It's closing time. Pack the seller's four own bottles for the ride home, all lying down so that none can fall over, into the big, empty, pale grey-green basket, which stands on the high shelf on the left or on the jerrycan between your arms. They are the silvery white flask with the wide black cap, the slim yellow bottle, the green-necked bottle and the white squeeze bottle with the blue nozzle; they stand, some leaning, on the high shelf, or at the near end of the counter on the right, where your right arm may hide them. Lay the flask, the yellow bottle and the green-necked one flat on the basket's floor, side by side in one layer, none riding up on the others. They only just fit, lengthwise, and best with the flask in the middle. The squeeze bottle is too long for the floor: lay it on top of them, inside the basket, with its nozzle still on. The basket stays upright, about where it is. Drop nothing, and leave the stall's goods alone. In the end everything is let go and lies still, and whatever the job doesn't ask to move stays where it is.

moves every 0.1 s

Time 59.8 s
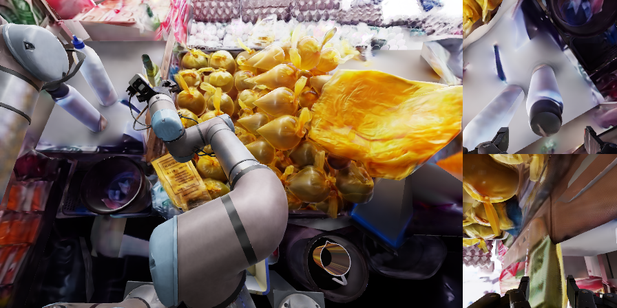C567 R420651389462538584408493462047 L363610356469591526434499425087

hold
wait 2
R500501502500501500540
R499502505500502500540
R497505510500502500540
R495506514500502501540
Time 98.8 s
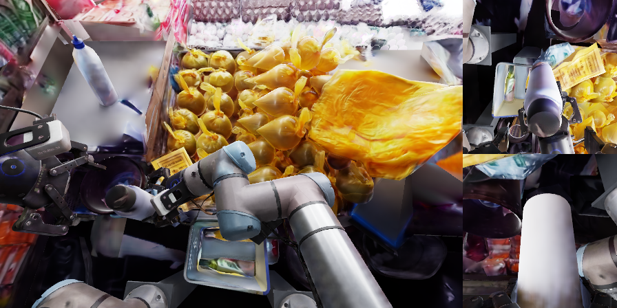C567 R432639272414544473530500405072 L432598272534594501496500600087

R500498500
hold
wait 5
R503505496500500499490
R510518487501499494490
R521538473501498486490
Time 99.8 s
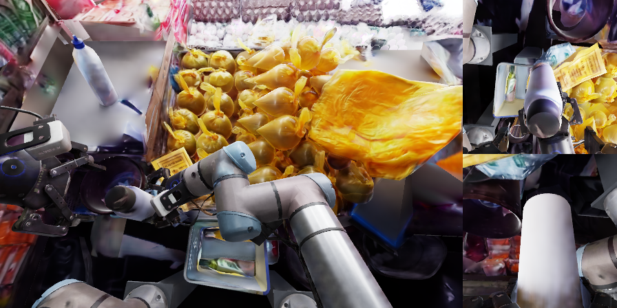C567 R433639271415545473530501405072 L432598272534594501496501600087

R536560458501496478490
R552579445502496469490
R568593435502495463490
R557575447502496470490
R566578445503496467490
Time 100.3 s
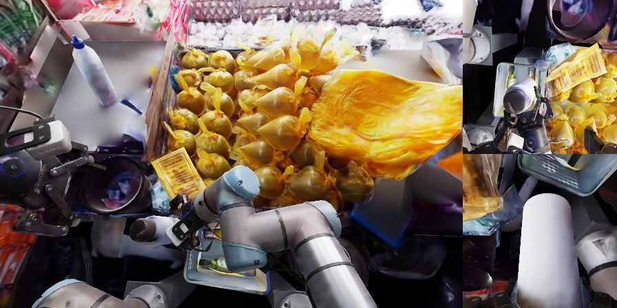C567 R448661256433569472533494406072 L432598272534594501496501600087

R574577445503497466490
R582579443504497463490
R585575445504497464490
R578564452504498468490
R561548464503498475490
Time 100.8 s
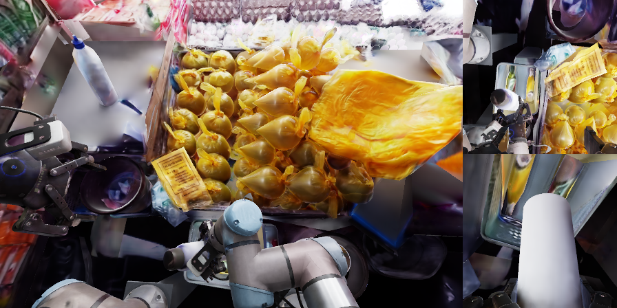C567 R471683241462589474533486407072 L432598272534594501496501600087

R541531476502499483490
R525518486501499490490
R513510492501500495490
R507505496
R503503498
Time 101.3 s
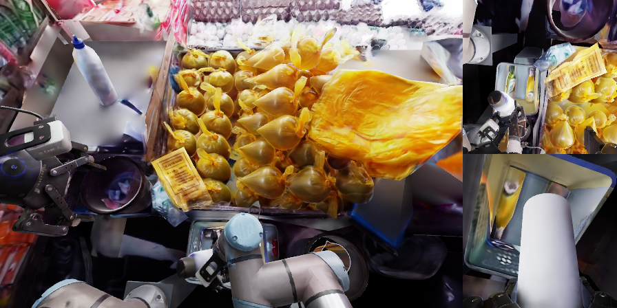C567 R479688237472593475532485406072 L432598272534594501496501600087

R502502498
R501502499
hold
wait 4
R500502501499500499490
R501509504499501496490
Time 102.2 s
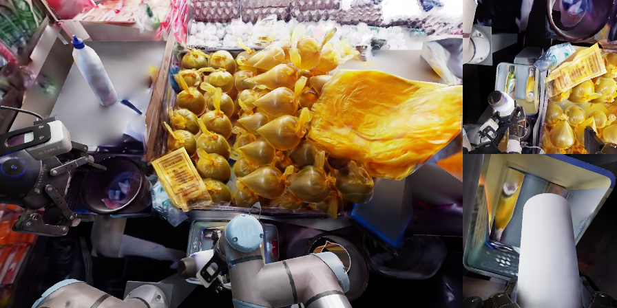C567 R479689236473593475531484406072 L432598272534594501496501600087

R503520508498503492490
R505533513498505487490
R506548516498507482490
R507562518499509478490
R508574518500511474490
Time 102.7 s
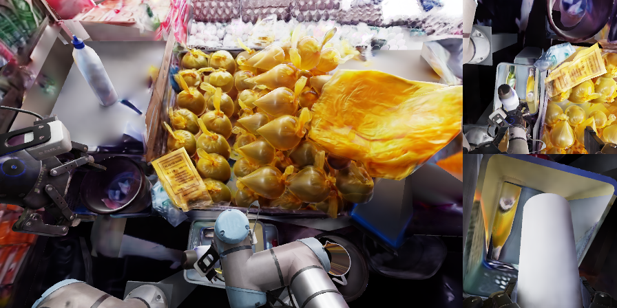C567 R481701240485595474523478405072 L432598272534594501496501600087

R509583516503512472490
R509589513505513471490
R510591508508513471490
R511589504510512473490
R511583500511511475490
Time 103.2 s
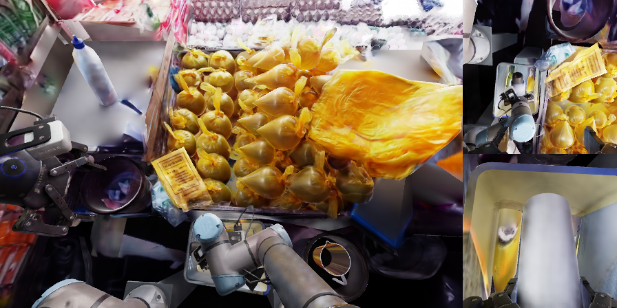C567 R483727243511597480504480402072 L432598272534594501496501600087

R512573497512510479490
R511560496511508483490
R509544496509506488490
R506528497506504492490
R503516498503502496490
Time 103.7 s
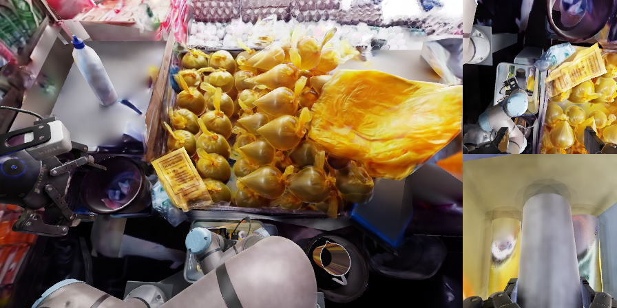C567 R486744242525596488493490401072 L432598272534594501496501600087

R501508499502501498490
R500504500
hold
hold
hold
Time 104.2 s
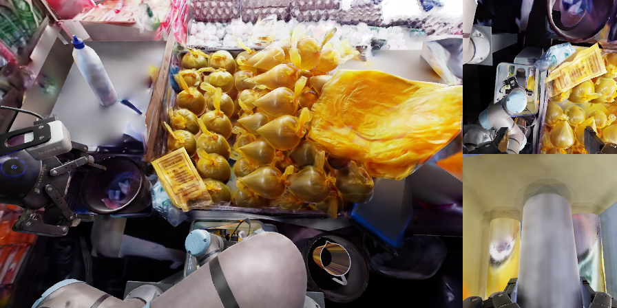C567 R487745242526596489493491401072 L432598272534594501496501600087

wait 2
R501505500
R503511500
R504517500
R506520500
R506520499
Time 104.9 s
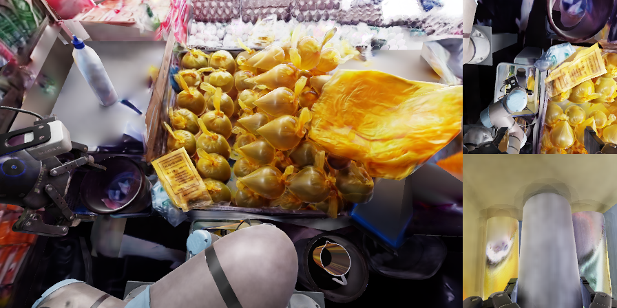C567 R487749242527596490493491401072 L432598272534594501496501600087

R506517499
R506514499
R505509499
R503506499
R503503499500500500514
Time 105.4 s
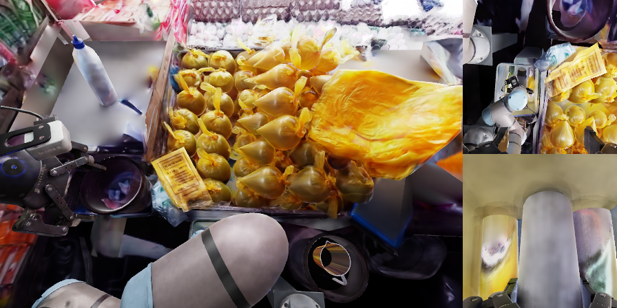C567 R488752242526596490493492401072 L432598272534594501496501600087

R502501498499500499507
R502499498499500499507
R502497498499500499507
R501491498499500500505
R500486499
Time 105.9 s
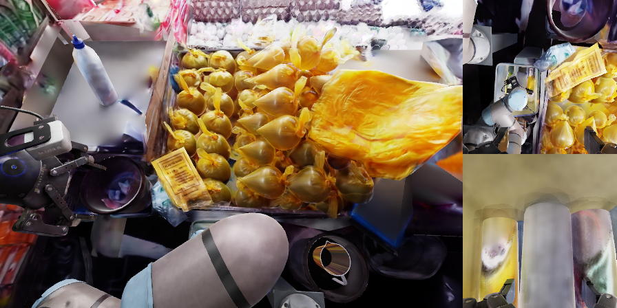C567 R489752242527596490493491401079 L432598272534594501496501600087

R500481499
R501478498
R501476499
R501475499
R501480499
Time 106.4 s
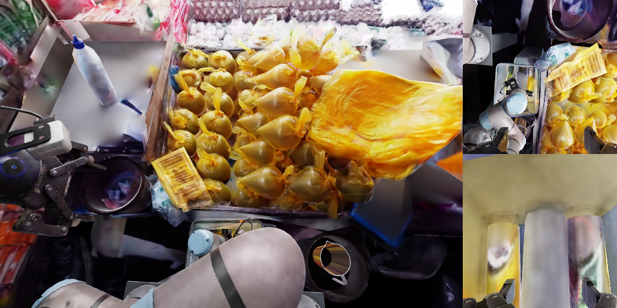C567 R489746242527596490493491401079 L432598272534594501496501600087

R501486499
R501491498
R501495498
R501497498
R500499499
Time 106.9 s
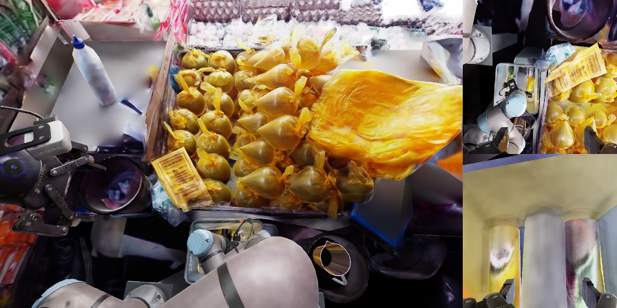C567 R489743242527596490493491401079 L432598272534594501496501600087

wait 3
R500499500
R500493501499501501500
R499484502498501503500
R499472502496502506500
R498461502494503509500
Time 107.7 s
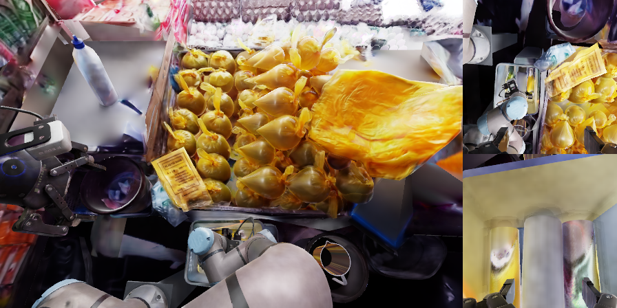C567 R489739242524596487492489401079 L432598272534594501496501600087

R499450500493504512500
R499440498492505514500
R499433495492505517500
R500427490493505519500
R500424485494506520500
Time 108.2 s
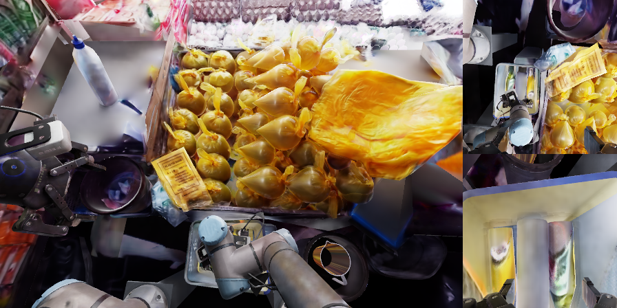C567 R488721241509597478490479403079 L432598272534594501496501600087

R499423480495506522500
R498425476496506522500
R496428472497506523500
R493433470499506523500
R491439469500506522500
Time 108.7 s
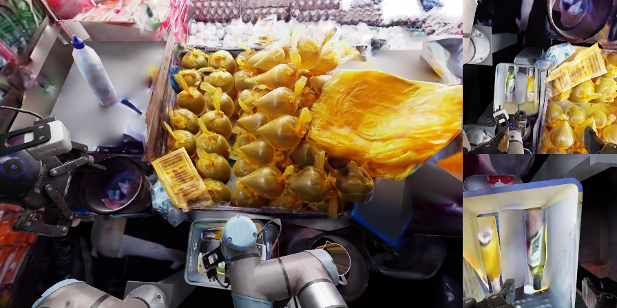C567 R488699234485595474489472404079 L432598272534594501496501600087

R489447470502506521500
R487455471503506520500
R487462474503506518500
R487470478503505515500
R489477483503504512500
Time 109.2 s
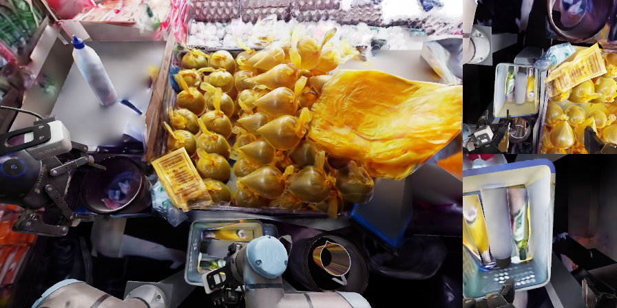C567 R484685226464591478489472405079 L432598272534594501496501600087

R491484488503503508500
R494491492502502505500
R497495495501501503500
R499498497
hold
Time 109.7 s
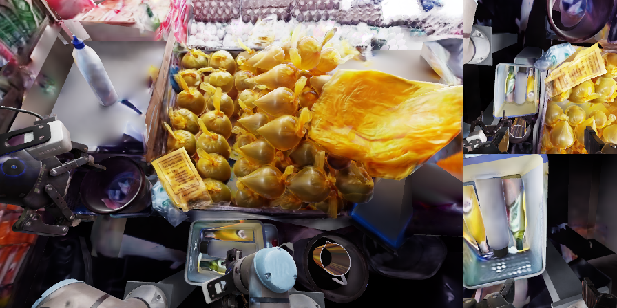C567 R483682223459589480489473404079 L432598272534594501496501600087

hold
hold
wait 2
R501500503500501500500
R506499512500504499500
R514498525500509498500
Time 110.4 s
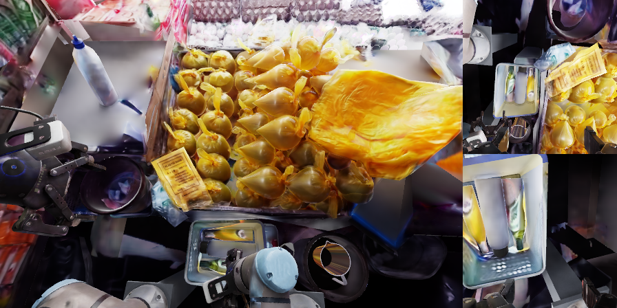C567 R483682224458589480488473405079 L432598272534594501496501600087

R526496541500515496500
R540494557500522494500
R556492571500529493500
R574491580500535491500
R593490585499540490500
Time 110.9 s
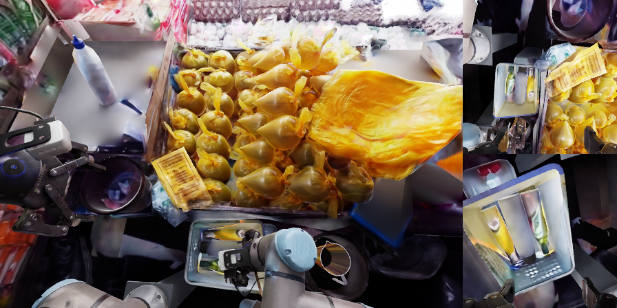C567 R496680241460591490464474410079 L432598272534594501496501600087

R577492565499532492500
R593492563498535491500
R610492558498539491500
R592494544498531492500
R612494540497537491500
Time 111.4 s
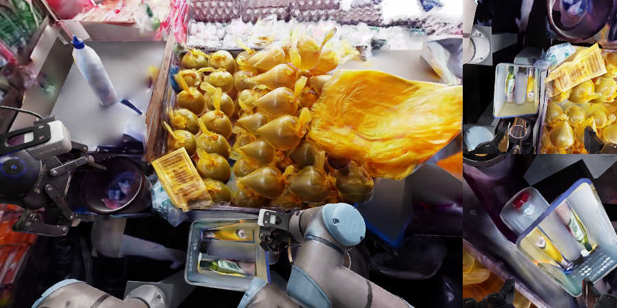C567 R523678261467594502431478431079 L432598272534594501496501600087

R630494531496541491500
R608495522497534492500
R627495512496539492500
R641495497495542491500
R614496493496534493500
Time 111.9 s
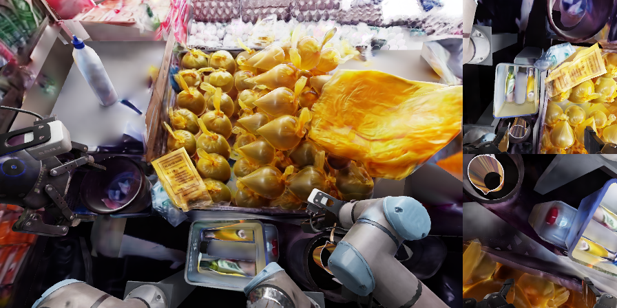C567 R559677268478597510408483464079 L432598272534594501496501600087

R628496478495538493500
R634496462494541493500
R607497465495533494500
R614498450494536494500
R614498437493538494500
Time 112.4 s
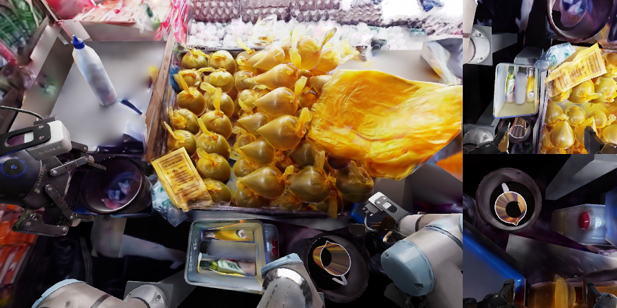C567 R595676260489599511401488502079 L432598272534594501496501600087

R590499446495530495500
R590499435494532495500
R585499428494531496500
R582500421494531496500
R574500421494530496500
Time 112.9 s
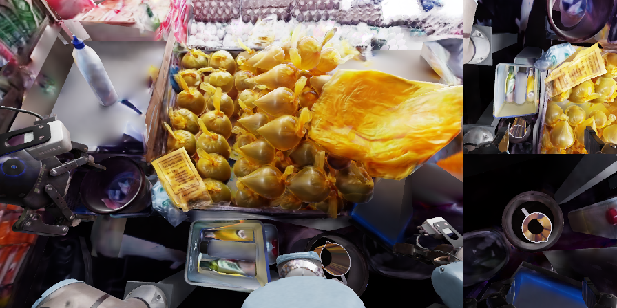C567 R623676241496600507407494536079 L432598272534594501496501600087

R560500429495525497500
R543500445496519497500
R528500464497512498500
R516500479498507499500
R509499489499504499500
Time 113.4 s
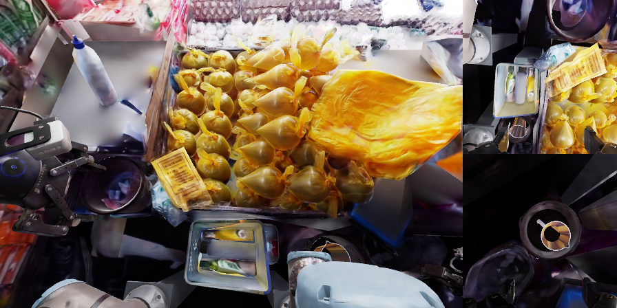C567 R635676226500600504415498552079 L432598272534594501496501600087

R505499495
R503499498
R503499499
R502499499
hold
